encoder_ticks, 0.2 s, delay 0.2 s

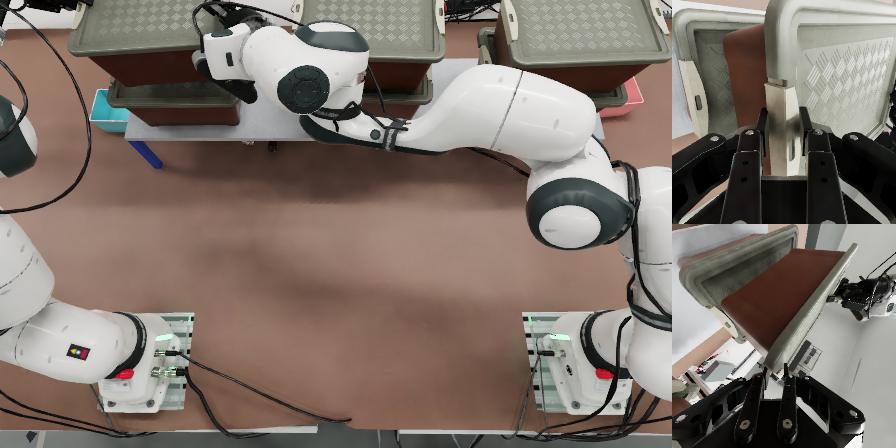R joints 41 54 35 -47 -89 143 -52, 580 253 457, 79 49 -37, 0 60 80, 26. L joints -16 26 49 -79 -60 72 26, 621 537 445, 0 -72 -69, 2 -69 72, 27. Camera -43 32 1036, 32 2 -95, 0 -100 -3
2517,2664,2446,1515,1033,3673,1460,26,1867,2340,2602,1152,1365,2872,2339,27

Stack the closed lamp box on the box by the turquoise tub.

2539,2672,2437,1531,1068,3671,1440,0,1887,2345,2599,1160,1352,2846,2359,0
